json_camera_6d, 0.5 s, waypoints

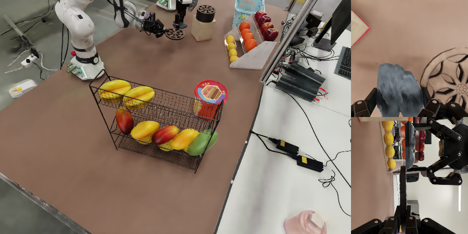R -59 -588 1307, 91 36 -19, 6 -58 -81, 10. L 31 -656 1350, -6 58 81, -38 74 -56, 75. Camera 871, 6 -58 -81
{"right": {"position": [-0.059, -0.588, 1.307], "rotation": [0.408, -0.729, 0.549, 0.060, -0.579, -0.813], "gripper": 0.010}, "left": {"position": [0.031, -0.656, 1.350], "rotation": [0.925, 0.339, -0.173, -0.376, 0.740, -0.557], "gripper": 0.075}}

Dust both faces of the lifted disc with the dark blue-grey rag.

{"right": {"position": [-0.058, -0.587, 1.308], "rotation": [0.407, -0.729, 0.550, 0.064, -0.578, -0.814], "gripper": 0.000}, "left": {"position": [0.000, -0.698, 1.420], "rotation": [0.909, 0.371, -0.188, -0.411, 0.729, -0.548], "gripper": 0.035}}
